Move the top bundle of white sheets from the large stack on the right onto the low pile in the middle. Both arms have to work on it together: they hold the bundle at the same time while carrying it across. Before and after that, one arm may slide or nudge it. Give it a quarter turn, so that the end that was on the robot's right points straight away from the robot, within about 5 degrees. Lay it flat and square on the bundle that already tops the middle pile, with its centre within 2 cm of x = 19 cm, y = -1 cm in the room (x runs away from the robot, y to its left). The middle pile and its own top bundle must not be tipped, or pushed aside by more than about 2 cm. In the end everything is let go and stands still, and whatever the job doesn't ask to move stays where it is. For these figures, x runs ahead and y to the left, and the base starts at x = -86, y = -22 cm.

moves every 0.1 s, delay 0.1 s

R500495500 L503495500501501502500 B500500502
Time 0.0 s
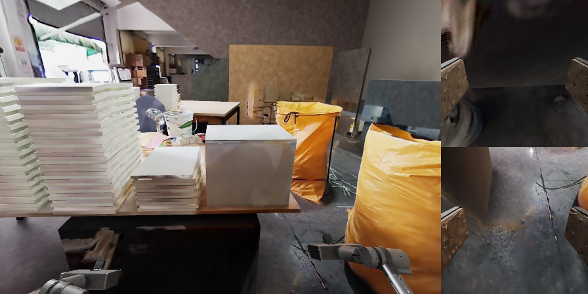C519 R595665419500565576600498502078e602630272 L389678402502567574600499498078e381632255 E500519

R497489502 L506486502503503503500
R497487503501499501500 L507485502504503504500
R497487503502499501500 L506485502504503504500
R497486502 L507485502504503503500
R497487502 L506485502504503504500
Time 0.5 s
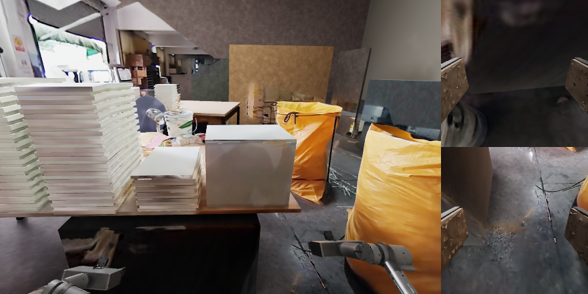C519 R595661419500564577600497502078e602630272 L392673402501564577600505494078e382632253 E500519

R497490502501500501500 L504489501503502503500
R497490502 L505488501503502503500
R496488502501499500500 L506486502503503504500
R496487503 L507485502503503504500
R497487503501500501500 L506485501504503504500
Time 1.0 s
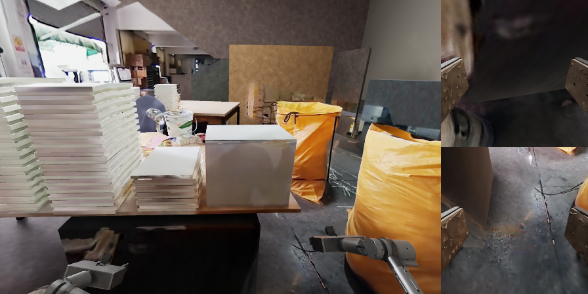C519 R595655420500563577600497503078e602630273 L396667402501561580599512490078e383632252 E500519

R497486502 L506485501504503503500
R497487502502499501500 L506485501503503503500
R497490502 L505488502503502503500
R497490502 L505488502503502503500
R497488502 L506486501503503504500
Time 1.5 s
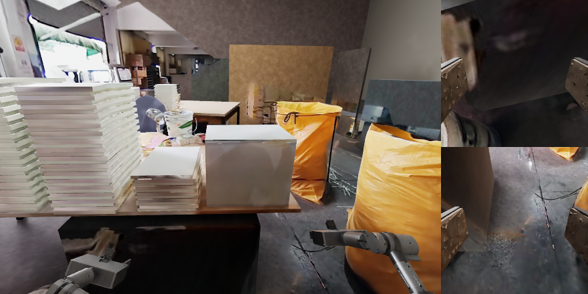C519 R595649420499561579600498503078e603629274 L399662402501557582597519486078e383632251 E500519

R497487502501500501500 L507485501504503504500
R497486503 L507486502504503504500
R497487502501499501500 L507486501503503504500
R496487502 L507485501503503503500
R497490502501500500500 L504488502503502502500
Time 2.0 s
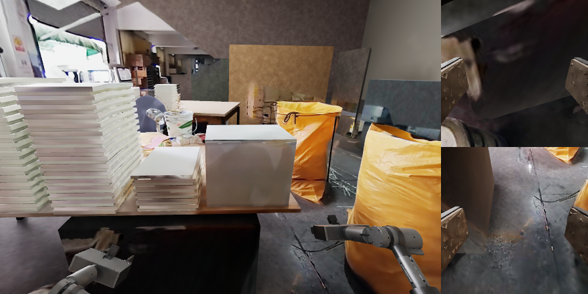C519 R596643421499560580600498503078e603629275 L403655403502552585595527482078e383632250 E500519

R497490502 L504488501503502503500
R496488502501499501500 L507485501504503504500
R496486503 L507485502504503504500
R497487502502500501500 L506485501503503504500
R497487502 L507485501503503504500
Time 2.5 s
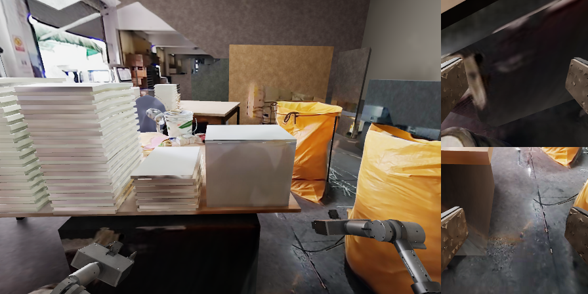C519 R596637421499559581600498503078e604628277 L407650403502548588592534479078e383632249 E500519

R497487502 L507485501504503504500
R497491502 L505489501503502503500
R497489502501499501500 L505489501503502503500
R497487502 L506485501503503503500
R497487502502499500500 L507485501503503503500
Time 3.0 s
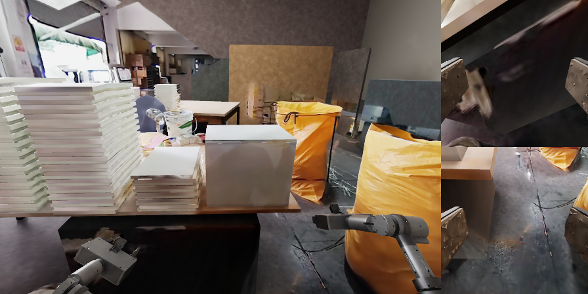C519 R596631422499558582600498503078e604628278 L410644403503544590588541477078e383631249 E500519

R496487502 L507485501504503504500
R497487502 L507485501504504504500
R497486503501500501500 L506485501504503504500
R497489502 L504488501503502503500
R497490502 L505488501503503503500
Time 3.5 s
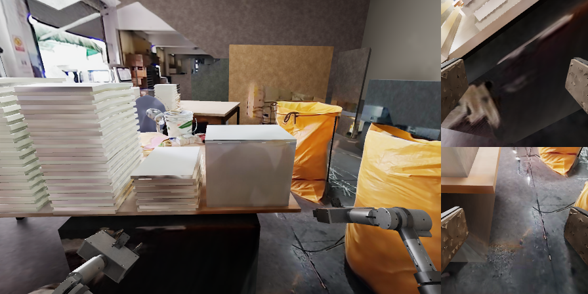C519 R596625423499556583600498503078e604627281 L414638403505539592584548475078e381631249 E500519

R497488502501499501500 L507486501503503504500
R497486502 L507485501503503504500
R497487502501499501500 L507485501504503504500
R497486502 L507485501504503504500
R497487502501499501500 L507485501503503503500
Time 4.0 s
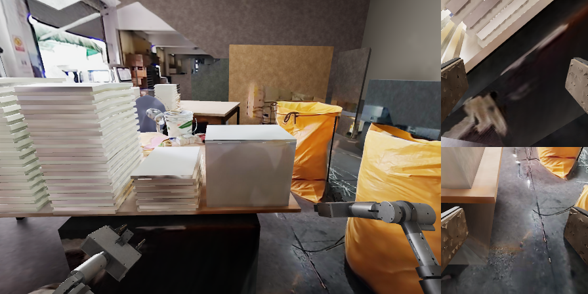C519 R596619423499554584600498503078e605626283 L417632403507535593579555473078e380631250 E500519

R496489502 L505488500502502502500
R496490502501500500500 L505488500503502503500
R497487502 L506486501504503504500
R497487502502499501500 L507485501504503504500
R497486502 L507485501503503504500
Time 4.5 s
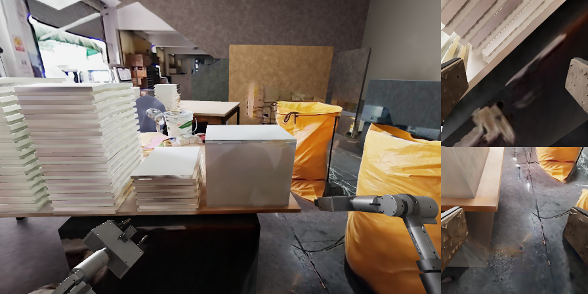C519 R596613424499553585600498503078e605625286 L421627403509531595574561473078e378631251 E500519

R497487502 L507485501503503504500
R497487502 L507484501504503504500
R497489502501499500500 L506488500503503503500
R497489502 L505488500503503503500
R497488502501499501500 L506486500503503503500
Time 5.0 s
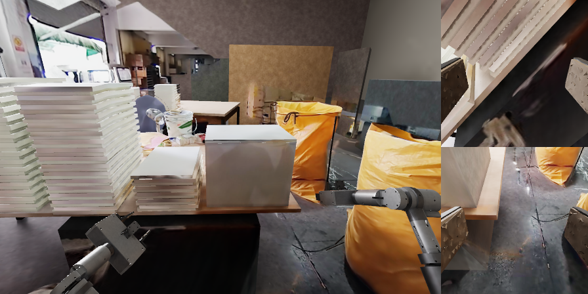C519 R596607424498551586600498503078e606624288 L424621403512527595568568472078e376630254 E500519

R497486502502499501500 L507485501503503503500
R497486502 L508485501504503504500
R497487502 L508485500504503504500
R497486502501500501500 L508485500503503504500
R497489501 L505488501503503503500
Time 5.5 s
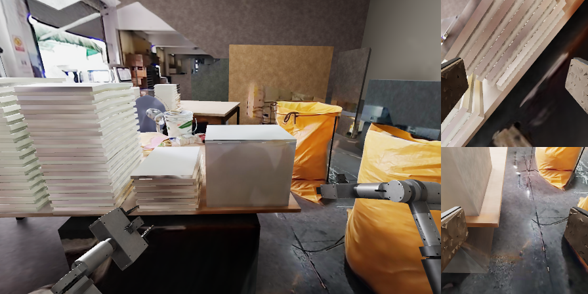C519 R596600425498550587600498504078e606623291 L428614403515523596562574472078e374630256 E500519

R496490501501499500500 L505488501503503503500
R497488502 L507486500503503504500
R497486502502499501500 L508484500504503504500
R497486502 L507485500504503503500
R497487502 L507485500503503503500
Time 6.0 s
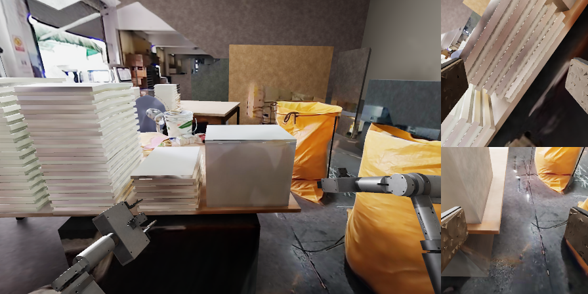C519 R597594425498548588600498503078e606621294 L432609403518520596555579473078e371629260 E500519

R497486502 L508485500503503504500
R497489502501499501500 L506488500503502503500
R497489502 L506488500503503503500
R496488501501499500500 L507486500503503504500
R497486501502499500500 L507484500504503504500
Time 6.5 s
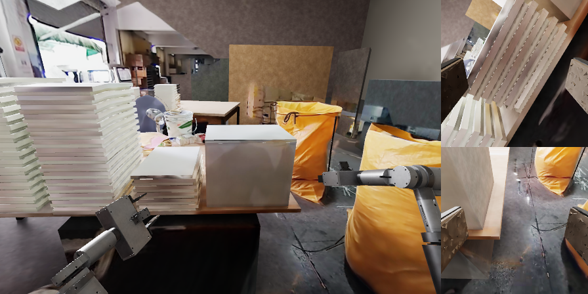C519 R597589426497547588600498504078e607620297 L435603403522516596549584475078e368627264 E500519

R497487502 L508484500504503504500
R497486502 L507485500503503504500
R497486502502500501500 L508485500503504503500
R497489502 L506488500503503503500
R497490501 L506488500503502503500
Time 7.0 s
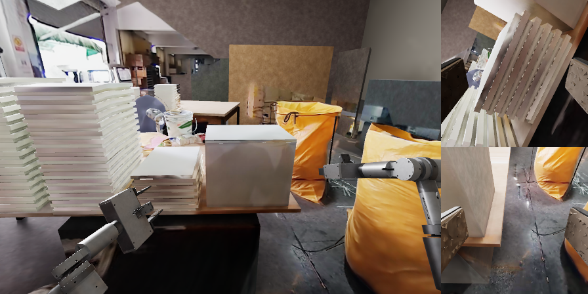C519 R597582427497544590600498504078e607618300 L439596403526513596541588477078e365626269 E500519

R496487501 L507486500503503503500
R497486502501499501500 L508485499504503504500
R497486502 L508485499504503504500
R497487502501499500500 L508485500503504504500
R497486502 L507485500503503504500
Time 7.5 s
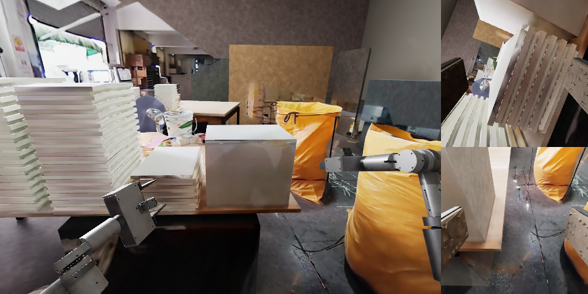C519 R597576427497543590600499503078e607615304 L443590403530510595534592480078e363624273 E500519

R497489501501499501500 L506488500503502503500
R497489501 L506488499503503503500
R497488501501499500500 L507486499503503503500
R497486502502499500500 L508485500504503503500
R497487502 L509484499504504504500
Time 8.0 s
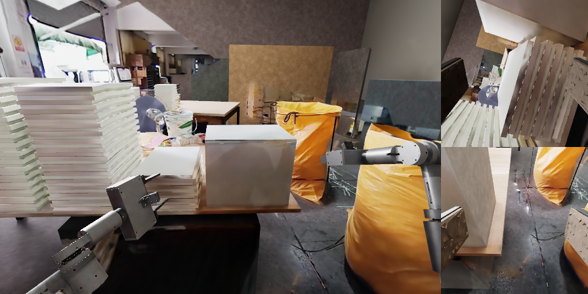C519 R597570428497541591600499504078e607613307 L446585404533507594527595483078e360621279 E500519

R497487501 L508485499503504504500
R497486501501499501500 L507485500503503504500
R497489502 L506488499503502503500
R497489502501499500500 L507487499503503503500
R496487501 L507486499503503504500
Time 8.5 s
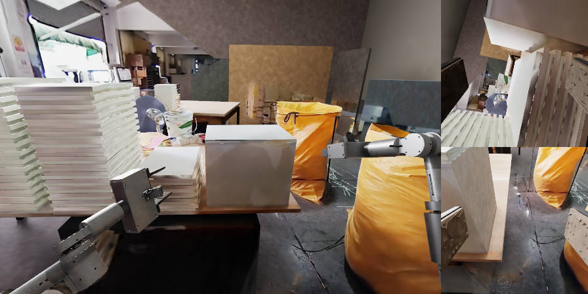C519 R597564428497540592600499504078e607610310 L450579404538505592520597486078e357618285 E500519

R497487501502499501500 L508485499504503504500
R497486502 L508485499504503503500
R497486501 L508485499503503504500
R497486501 L508486499503504504500
R497490501501499500500 L506488499503503503500
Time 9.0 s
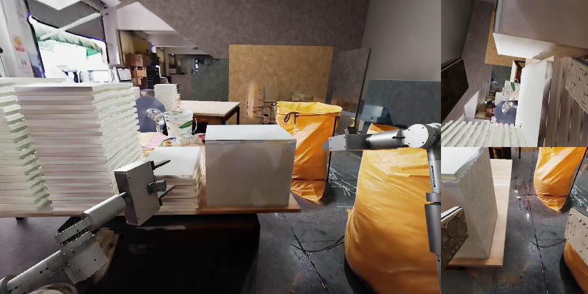C519 R597557429496538593600499504078e608607313 L454572404542503591512599491078e354613291 E500519

R497489501 L506488499503502503500
R497487502501499501500 L508486499503503503500
R497486502 L508485499504504504500
R497487501502499500500 L508485499504504504500
R497486501 L508485499503503504500
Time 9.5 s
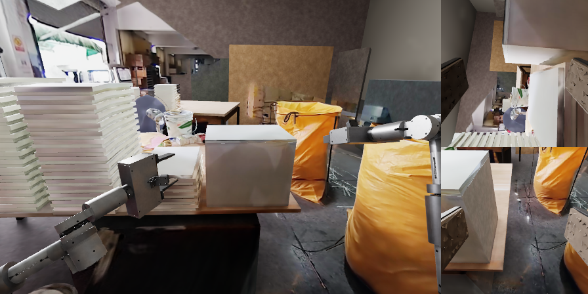C519 R597552429496536593600499504078e608604317 L457567404546502589505600496078e352608297 E500519

R497486501 L508485499503503504500
R497489501 L506488498503503503500
R497495501 L503493498
R496499501 L501497499
R497499500 L501498499
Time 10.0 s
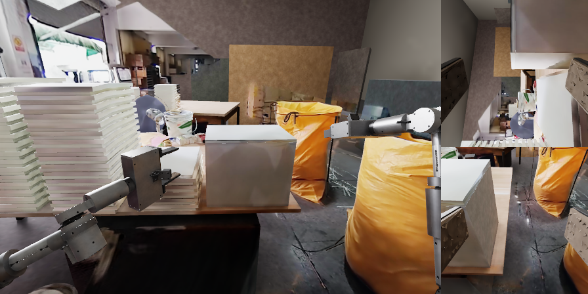C519 R597547430496535594600499505078e608602319 L460562404549501587500600499078e350604301 E500519

R497499500 L501497499
R496499500 L500497498
R496498500 L500498498
R498499500
hold
hold
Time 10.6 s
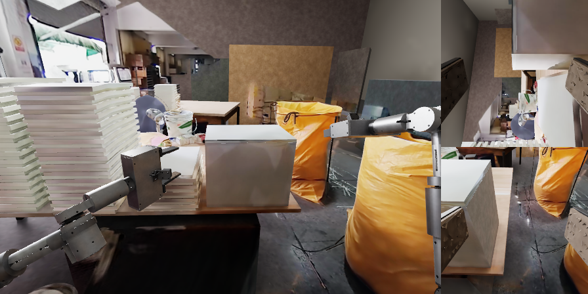C519 R597547430496535594600499505078e608602320 L460562404550501587500600499078e350604302 E500519

B505500500
B510501500
B515501500
B518501500
B518501500
B518502500
B518502500
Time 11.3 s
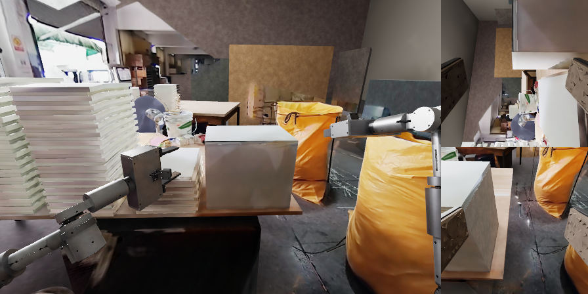C519 R602551424496535594600499505078e612606314 L465566399550500587500600499078e354608297 E500519

B518502500
B518502500
B518502500
B518502500
B518502500
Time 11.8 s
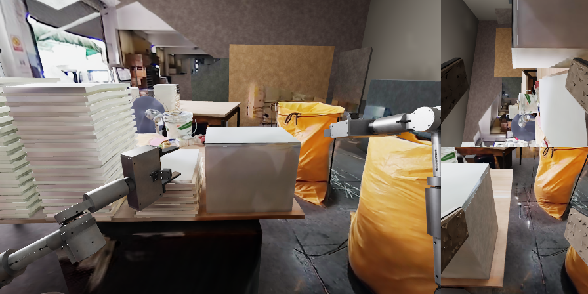C519 R605547429495535594600499505078e616602318 L468561402550500587500600499078e358604300 E500519

B518502501
B518502501
B518502500
B518501500
B518501500
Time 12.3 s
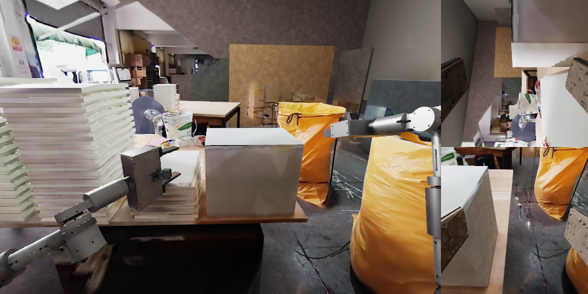C519 R603548430496535594600499505078e613603319 L466563404550500587500600499078e355605302 E500519

B519501500
B519502500
B519502500
B518502500
B518502500
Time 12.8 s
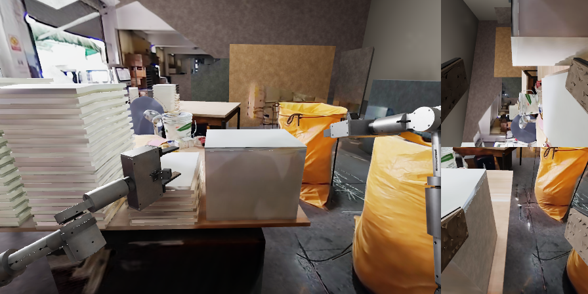C519 R602547431496535594600499505078e613602320 L465562405550500587500600499078e355604303 E500519

B518502500
B518502500
B518502500
B518502500
B518502500
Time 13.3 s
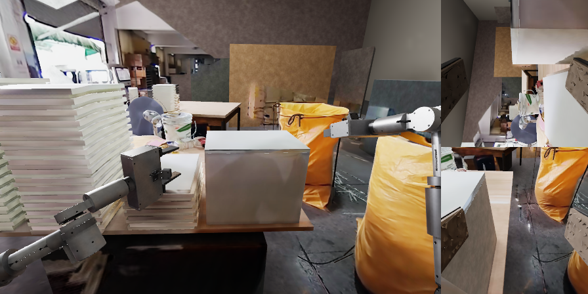C519 R601549427495535594600499505078e612604317 L464563400549500587500600499078e354606298 E500519

B518502500
B518502500
B518502500
B518502500
B518501500
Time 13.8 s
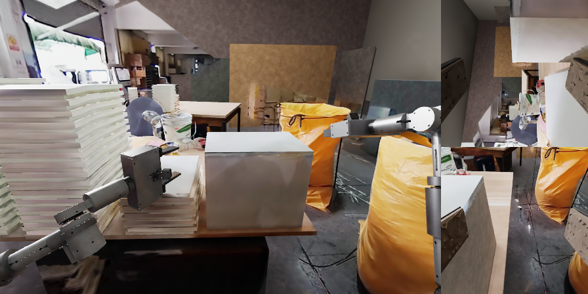C519 R607547430495535594600499506078e619602319 L471562402549500587500600499078e361604300 E500519

B518501500
B518501500
B519502500
B519502500
B519502500
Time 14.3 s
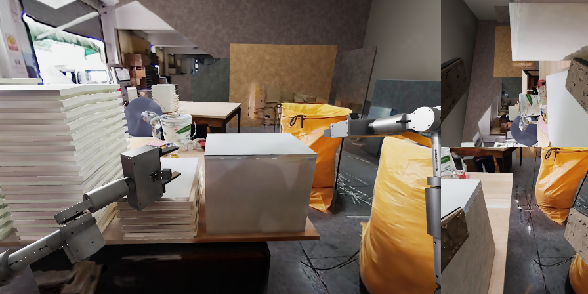C519 R602550429495535594600499505078e613605319 L466565403550500587500600499078e355607300 E500519

B518502500
B518502500
B518502500
B518502500
B518502500
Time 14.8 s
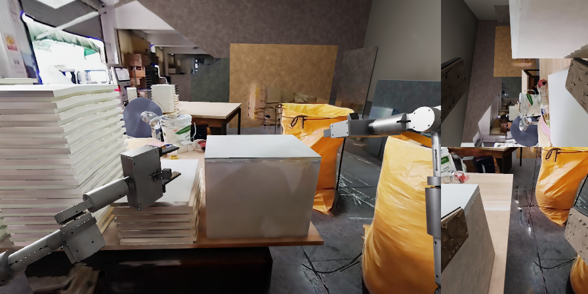C519 R600548430495535594600499506078e612603320 L464563403549500587500600499078e354605300 E500519

B518502500
B518502500
B518502500
B518502500
B518502500
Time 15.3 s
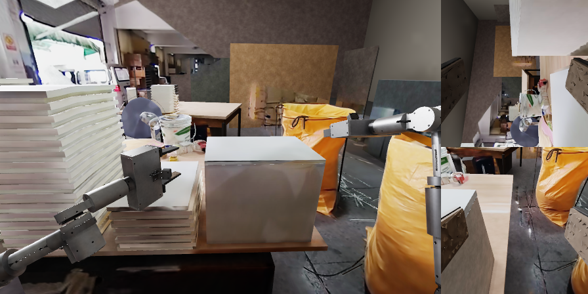C519 R603551430496535594600499505078e614606319 L466566404550500587500600499078e356608302 E500519

B518502500
B513501500
B509501500
hold
hold
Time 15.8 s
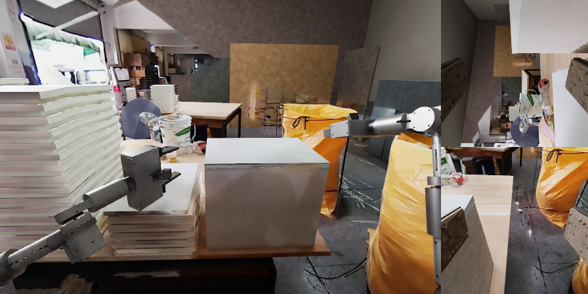C520 R602554430495535594600499506078e613609319 L465569402549500587500600499078e356611300 E500519

hold
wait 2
R498508513498498500500
R495515526496496500500
R495514526496496500500
R495514525496496500500
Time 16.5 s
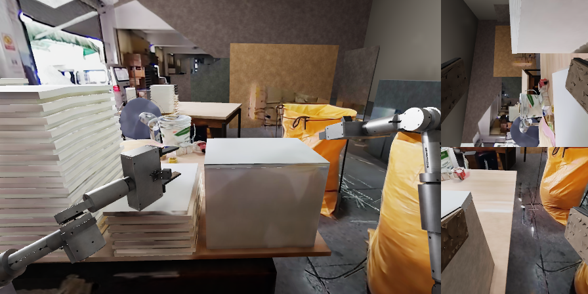C520 R601559436491539592600499510078e613607321 L465569402549500587500600499078e356611300 E500519

R495516528495496500500
R495513525496496500500
R492510521498497500500
R489510521498499500500e501492506
R484506517e499492506
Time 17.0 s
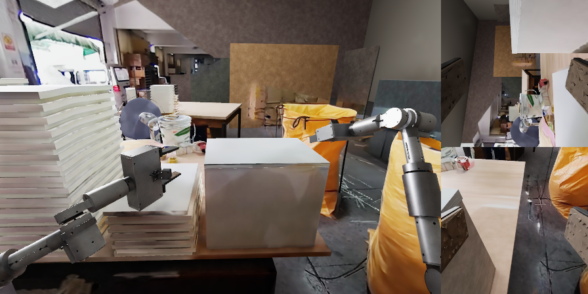C520 R597566450486545588599500516078e612602325 L465569402549500587500600499078e356611300 E500519

R482500513
R479499514501497500500
R477500516500494500500
R475500516500493500500
R473498515500492500500
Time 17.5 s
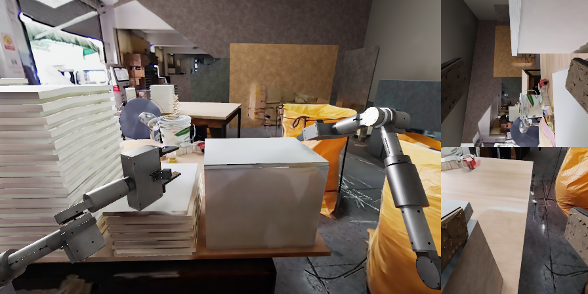C520 R588567458482545587598500521078e609597329 L465569402549500587500600499078e356611300 E500519

R472499514500492501500e498487508
R471499514500492501500e498487508
R472499512500492500500
R472498511500492500500
R470499510500491500500
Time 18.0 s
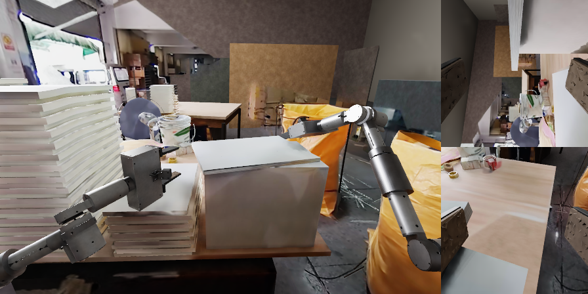C520 R573567466469545583594500535078e606590333 L465569402549500587500600499078e356611300 E500519

R469499509500491501500
R469499507500491501500
R469498505500491500500
R484496503500495500500
R498494501
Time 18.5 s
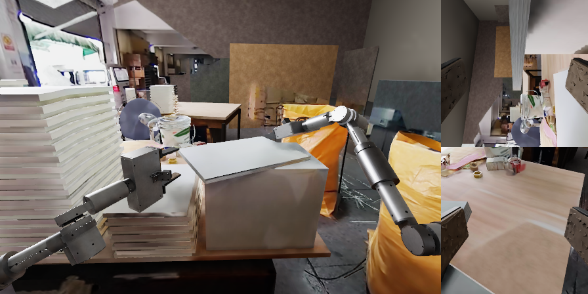C520 R558569470456545578587500549078e604585336 L466570402550500587500600500078e356612299 E500519

R508477490501500499500e511493501 Le502500497
R515461480502500498500 L501503500
R512461471506499493500 L501504500
R508470465509498488500 L500503500
R500481466509498488500
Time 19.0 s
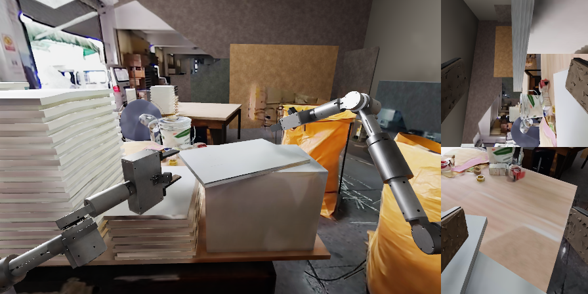C519 R560546458457543579585490552078e610576334 L466563399549500587500600500078e356605295 E500519

R494489468509498489500
R494492474507499491500
R489497475506499492500
R483501473506499492500
R482502472506499492500
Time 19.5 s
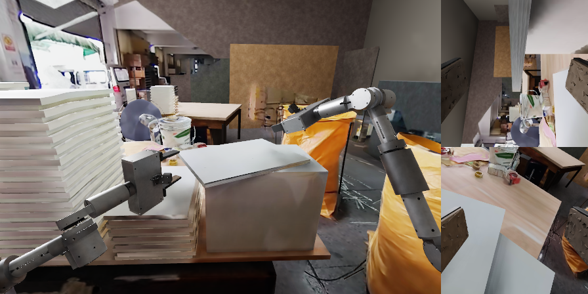C519 R556541442462539584579467551078e615583330 L466564399549500587500600500078e356605294 E500519

R490501484504499495500
R490501485504499495500
R483502476505499493500
R480502472506499492500
R489501484504500495500
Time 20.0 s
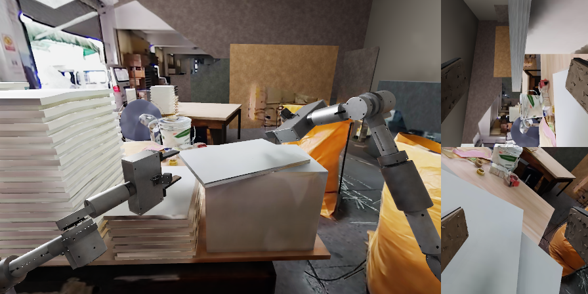C519 R548542429465535587573452549078e615588327 L466564399549500587500600500078e356605294 E500519

R489501484504499495500
R483502476505499493500
R480502472506499492500e490510494
R489501484504499496500e490509495
R488501484503499496500
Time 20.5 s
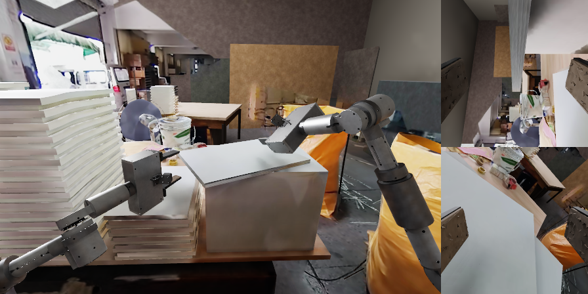C519 R540543418467531589566440545078e613592325 L466564399549500587500600500078e356605294 E500519

R484501476505499493500
R480502472506498492500
R489501484504499495500
R488500484504500495500e488508495
R483501476506499493500e484510494
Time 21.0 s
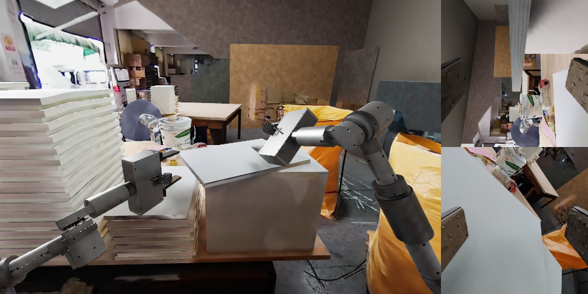C519 R533544408469527591558430541078e611594324 L466564399549500587500600500078e356605294 E500519

R478502471506498493500
R488501484503499496500
R489501484504499495500
R483501475506499493500e484508494
R480501471506499492500e479509493
